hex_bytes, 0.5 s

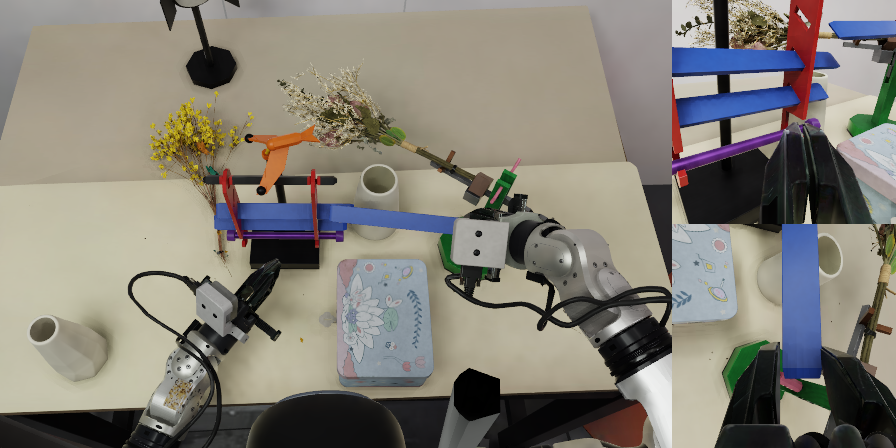R 162 652 331, -43 73 54, 9 -56 82, 21. L -89 734 313, 61 -14 78, 78 -8 -62, 0. Camera 864, 0 89 46, 100 1 0

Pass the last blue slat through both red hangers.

7FD93F8F087390D6FCFFF8487E290C85787C5AEFFF
